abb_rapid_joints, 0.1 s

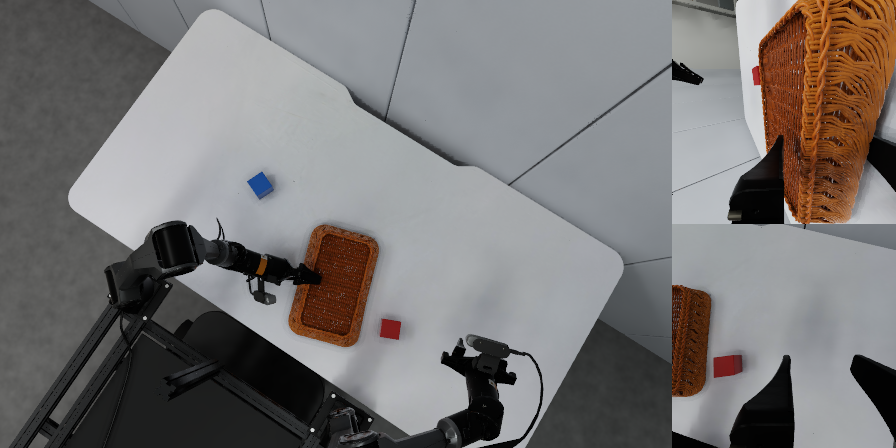R joints -44 86 -58 35 52 -79, 310 -451 195, 51 14 -85, 27 -96 0, 65. L joints -42 122 -37 37 -54 86, 245 -38 51, 26 -83 -48, -13 47 -87, 87. Camera 211 -145 1432, 14 9 -99, 54 -84 0
T_ROB_R: MoveAbsJ [-44.2,86.3,-57.8,34.8,51.7,-79.2], vmax, fine, tool0;
T_ROB_R: g_MoveTo 65.2;
T_ROB_L: MoveAbsJ [-41.7,122.5,-36.8,37.2,-54.4,86.3], vmax, fine, tool0;
T_ROB_L: g_MoveTo 87.4;

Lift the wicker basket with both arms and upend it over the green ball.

T_ROB_R: g_MoveTo 65.6;
T_ROB_L: MoveAbsJ [-41.5,122.8,-36.7,37.4,-54.6,86.5], vmax, fine, tool0;
T_ROB_L: g_MoveTo 87.6;
